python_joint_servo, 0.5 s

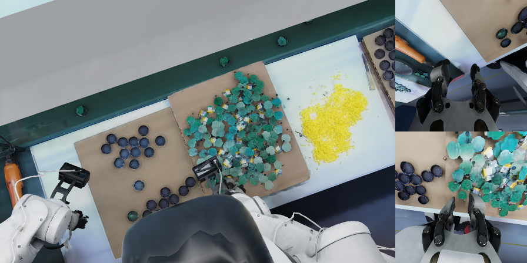R joints -107 -63 50 -131 -93 38 77, 194 -113 31, 34 6 -94, 17 -99 0, 30. L joints 25 -20 -1 -124 21 16 -69, 259 271 94, 0 0 -100, -64 -77 0, 46. Camera 183 -38 1296, 14 -5 -99, -33 -94 0
right.servo_j([-1.865, -1.105, 0.881, -2.283, -1.624, 0.658, 1.350])
right.gripper.move(0.030)
left.servo_j([0.442, -0.350, -0.016, -2.163, 0.359, 0.277, -1.203])
left.gripper.move(0.046)

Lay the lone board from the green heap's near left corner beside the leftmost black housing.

right.servo_j([-1.900, -1.142, 0.914, -2.239, -1.618, 0.615, 1.297])
right.gripper.move(0.029)
left.gripper.move(0.048)
